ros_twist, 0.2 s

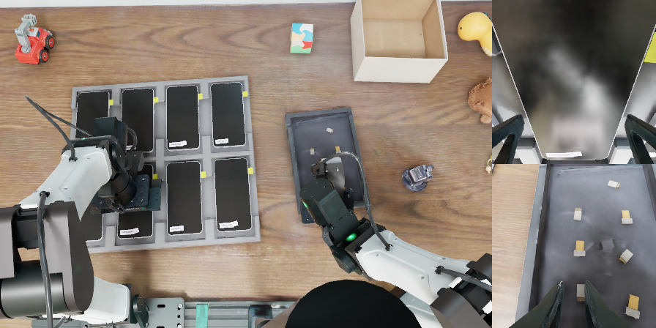R 262 -128 30, 69 6 -73, 8 -100 -1, 20. L 224 269 21, -11 0 -99, 6 -100 0, 92. Camera 18 15 885, 33 1 -94, 0 -100 -2

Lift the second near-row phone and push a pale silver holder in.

right_twist: {linear: {x: -0.001, y: 0.000, z: -0.001}, angular: {x: 0.00, y: -0.01, z: 0.00}}
right_gripper: {position: 0.020}
left_twist: {linear: {x: 0.000, y: 0.000, z: 0.000}, angular: {x: 0.00, y: 0.00, z: 0.00}}
left_gripper: {position: 0.092}
